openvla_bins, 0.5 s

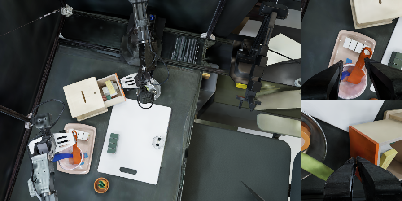R -99 -53 1242, -41 37 84, -85 20 -50, 0. L -344 130 1021, -9 -22 97, 97 -22 4, 29. Camera 1286, 1 -25 -97

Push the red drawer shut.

86 143 125 128 128 128 0 128 128 128 128 128 128 125
